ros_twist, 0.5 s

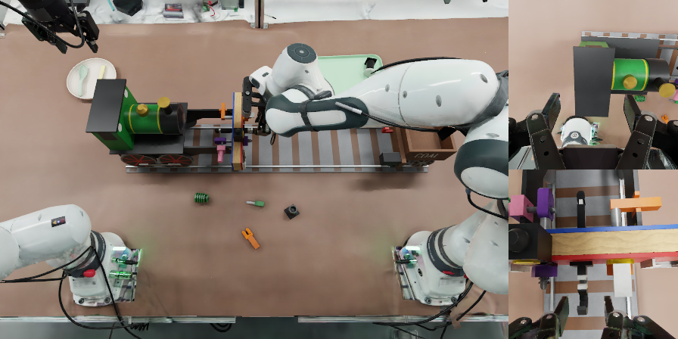R 392 13 158, -1 28 -96, 100 0 -2, 40. L 444 452 457, 0 0 -100, 3 -100 0, 70. Camera -92 21 1039, 35 1 -94, 0 -100 -1

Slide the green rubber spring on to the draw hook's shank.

right_twist: {linear: {x: -0.079, y: -0.045, z: 0.101}, angular: {x: 0.10, y: 0.20, z: -0.69}}
right_gripper: {position: 0.040}
left_twist: {linear: {x: 0.000, y: 0.000, z: 0.000}, angular: {x: 0.00, y: 0.00, z: 0.00}}
left_gripper: {position: 0.070}
